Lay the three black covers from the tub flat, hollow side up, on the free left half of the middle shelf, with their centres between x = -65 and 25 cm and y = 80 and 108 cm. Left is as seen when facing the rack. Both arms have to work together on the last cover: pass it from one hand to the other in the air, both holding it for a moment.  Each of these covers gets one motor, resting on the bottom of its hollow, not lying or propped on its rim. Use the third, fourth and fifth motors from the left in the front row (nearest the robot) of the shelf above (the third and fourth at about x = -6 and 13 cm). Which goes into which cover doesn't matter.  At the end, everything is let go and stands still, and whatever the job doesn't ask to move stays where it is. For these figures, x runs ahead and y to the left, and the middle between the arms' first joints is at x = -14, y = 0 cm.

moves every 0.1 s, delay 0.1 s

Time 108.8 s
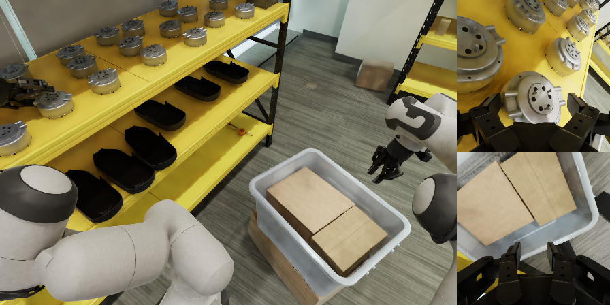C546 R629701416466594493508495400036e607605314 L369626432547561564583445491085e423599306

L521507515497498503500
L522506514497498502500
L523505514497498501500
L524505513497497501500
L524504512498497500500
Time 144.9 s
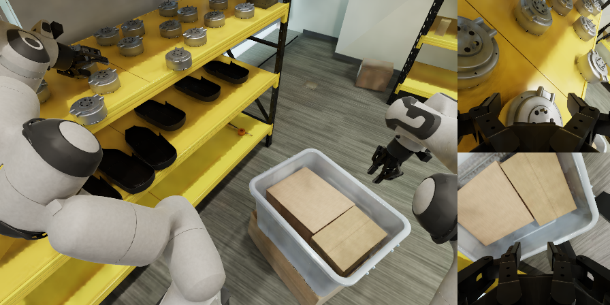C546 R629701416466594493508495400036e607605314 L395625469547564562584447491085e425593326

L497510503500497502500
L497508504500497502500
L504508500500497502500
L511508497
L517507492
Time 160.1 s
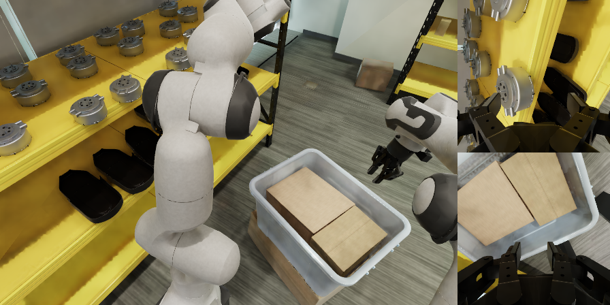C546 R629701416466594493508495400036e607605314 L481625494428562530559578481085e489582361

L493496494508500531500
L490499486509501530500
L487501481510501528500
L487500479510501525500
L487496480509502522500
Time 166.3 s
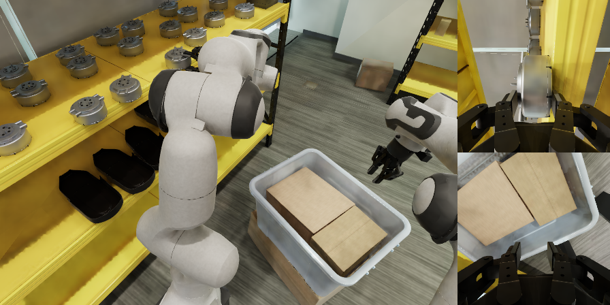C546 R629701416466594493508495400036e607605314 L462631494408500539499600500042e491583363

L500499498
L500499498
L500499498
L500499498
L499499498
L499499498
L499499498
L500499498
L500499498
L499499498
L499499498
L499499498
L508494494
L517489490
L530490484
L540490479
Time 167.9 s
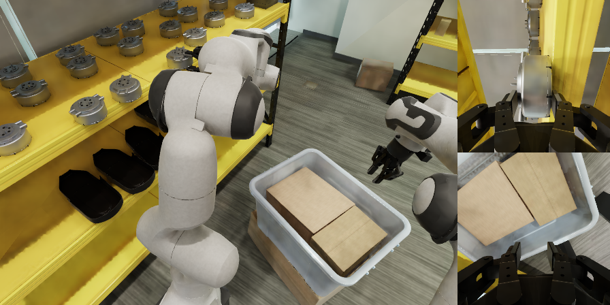C546 R629701416466594493508495400036e607605314 L464630493408500540500600498042e491583362

L545492476
L533494481
L529503482501499500490
L526512483501499499490
L526518483501499498490
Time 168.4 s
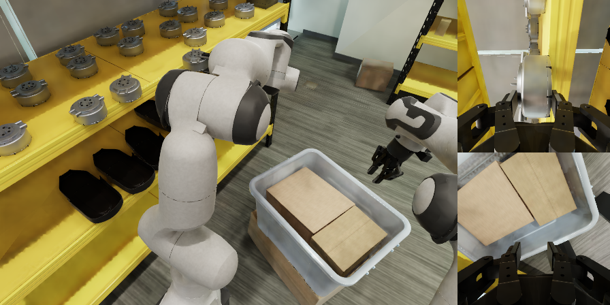C546 R629701416466594493508495400036e607605314 L479630487409502541501600497042e494582360

L520528488501500498490
L513537493501500497490
L505545498501500496490
L500535502502500497490
L498537506502500497490
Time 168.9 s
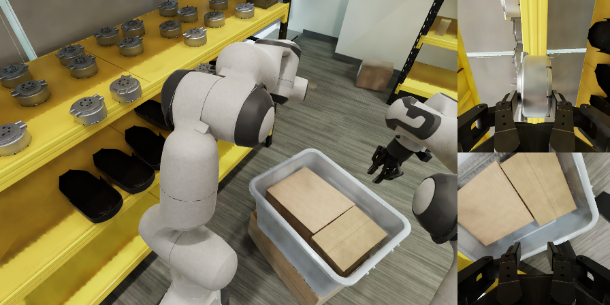C546 R629701416466594493508495400036e607605314 L486641483410508542505600493042e496583360

L496539507501501496490
L495545508501501494490
L494535507502500495490
L491537506502500495490
L488538505501500495490
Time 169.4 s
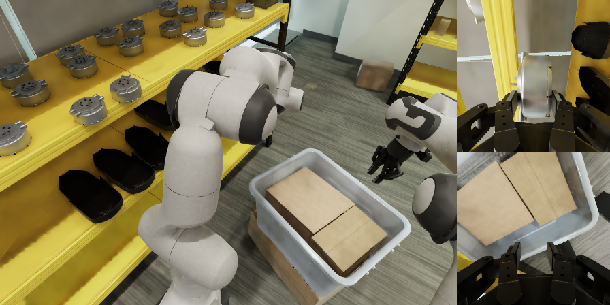C546 R629701416466594493508495400036e607605314 L485655484411513544510599490042e497585364

L486544505501501494490
L487534503501500496490
L482534502501500495490
L478534501501500495490
L473537501501501494490
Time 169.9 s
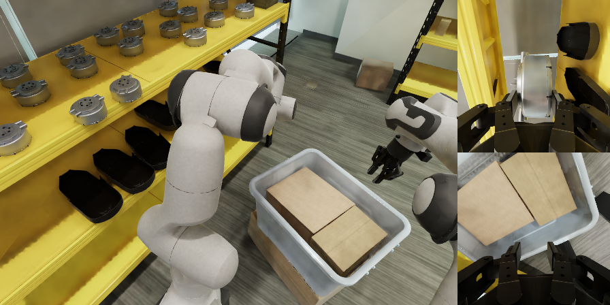C546 R629701416466594493508495400036e607605314 L481670485413521545516598486042e497587367

L477528501502501496490
L472525500502501496490
L468523500502502496490
L463525500502503496490
L470517501503503497490
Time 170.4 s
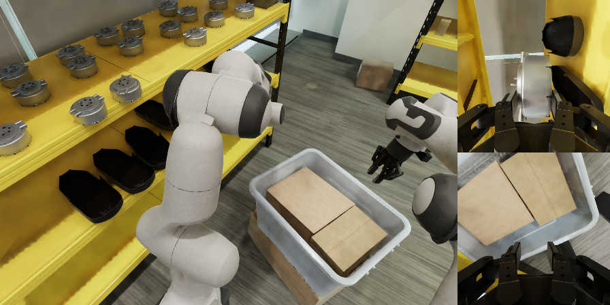C546 R629701416466594493508495400036e607605314 L473681484415529544523596482042e495587369

L466515498503502497490
L464512497502503497490
L459513495502503496490
L467507496503503497490
L464507493503502497490
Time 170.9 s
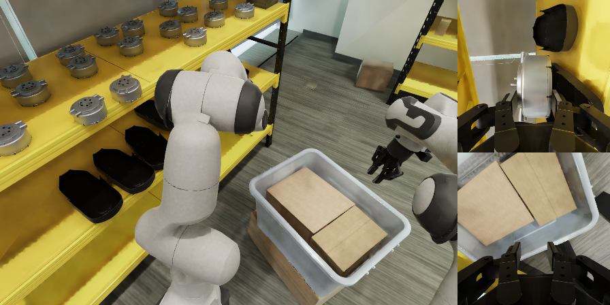C546 R629701416466594493508495400036e607605314 L460689483417534545527594479042e491587370

L463507493502503496490
L459509492502503495490
L468505493502502496490
L465506492502502496490
L464507492502503496490
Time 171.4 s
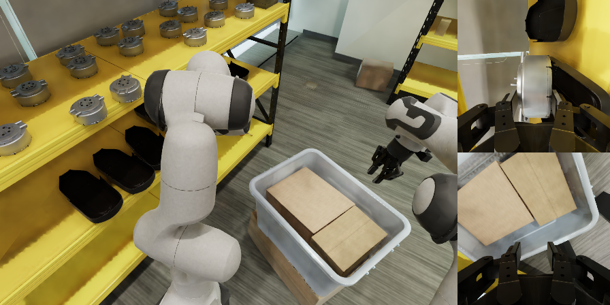C546 R629701416466594493508495400036e607605314 L447695480420539545532592476042e486586370

L462509492502503496490
L467507493503502496490
L470505493503501496490
L475504495503501497490
L479503497503502497490
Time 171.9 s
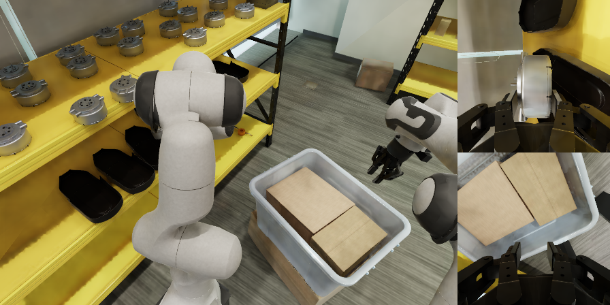C546 R629701416466594493508495400036e607605314 L436700478423544546535590474042e482586371

L481503498503502498490
L482502498503501498490
L484502498503501498490
L486502499503501498490
L487502500503501499490
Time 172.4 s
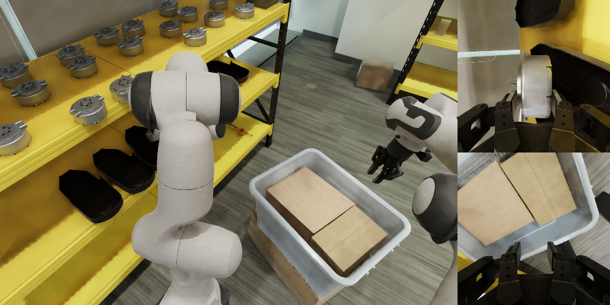C546 R629701416466594493508495400036e607605314 L430702477425546547537589472042e480586371

L487502500503501499490
L487502500503500499490
L489502500503500499490
L491501501503500499490
L493501502503500499490
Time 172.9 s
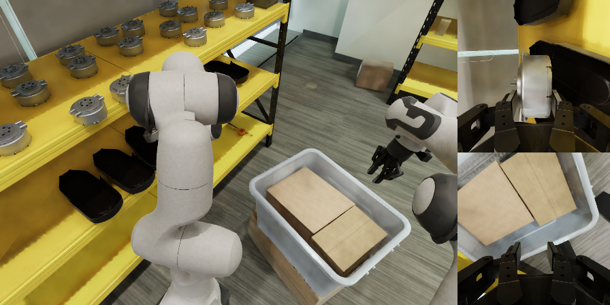C546 R629701416466594493508495400036e607605314 L428702476425547547538588472042e479586371

L494500502503501500490
L494500503503500500490
L494500503503500500490
L495501502
L497501502
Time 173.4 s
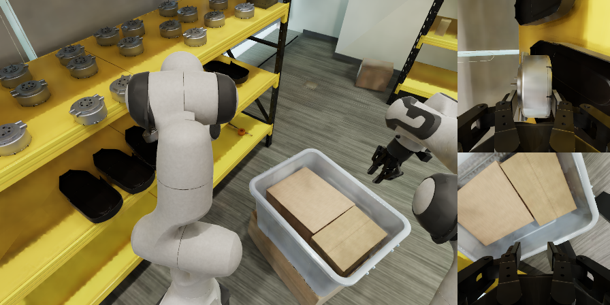C546 R629701416466594493508495400036e607605314 L426702476425547547538588473042e479586371

L499501502
L501500503
L502500503
L501499503
L501499503
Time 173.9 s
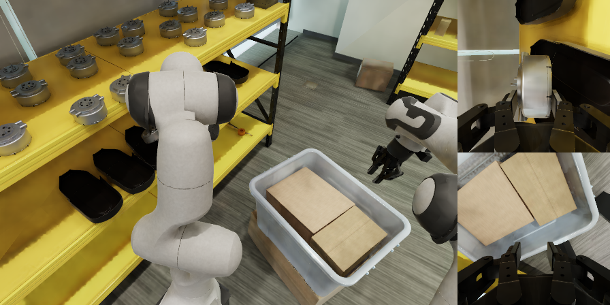C546 R629701416466594493508495400036e607605314 L426703476426547548539588474042e479586371

L500499502
L499499502
hold
hold
hold
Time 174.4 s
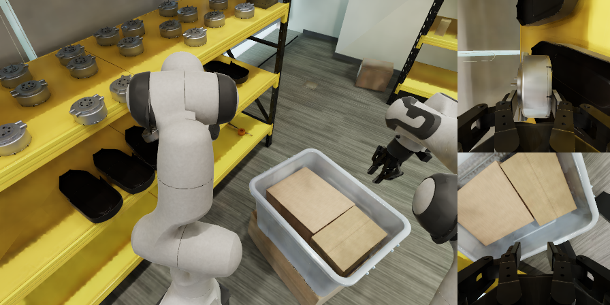C546 R629701416466594493508495400036e607605314 L426702477425546548538589474042e479587373

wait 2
L491510506
L482520513
L479524515
L473531519
L472533521
L474530520
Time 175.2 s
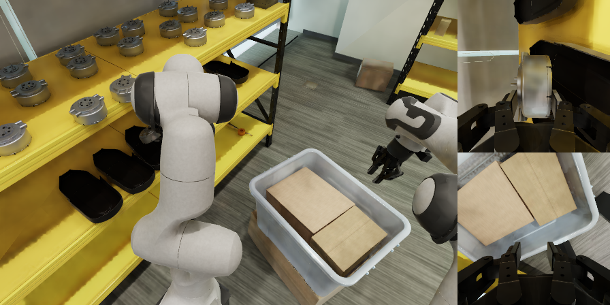C546 R629701416466594493508495400036e607605314 L420708480425546548538589474042e479591378

L477527519
L481522516
L487515512
L490511510
L491509508
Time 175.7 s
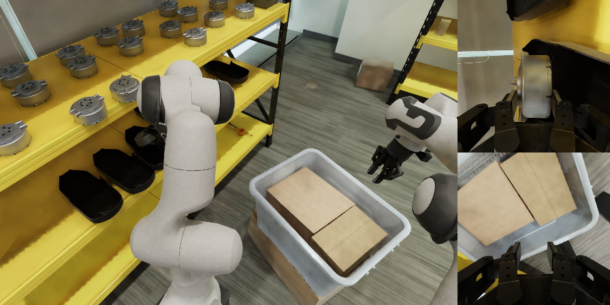C546 R629701416466594493508495400036e607605314 L413717486425546548537589474042e478599388

L492508507
L493506504
L494507503
L494507503
L493508504
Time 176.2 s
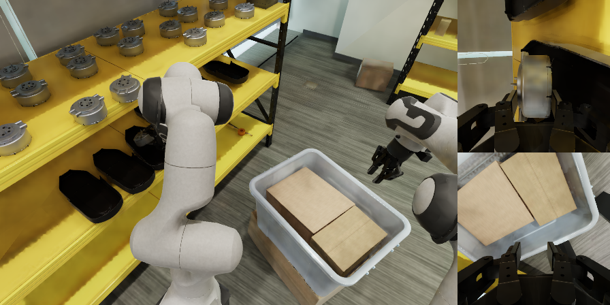C546 R629701416466594493508495400036e607605314 L411719488425545548537589474042e477602390

L493509504
L494508504
L495506503
L497504502
L498502501
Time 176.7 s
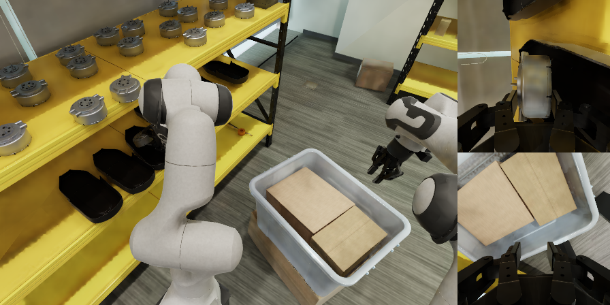C546 R629701416466594493508495400036e607605314 L409721489425545548537589474042e477604392

hold
hold
hold
hold
L500499499501500499528
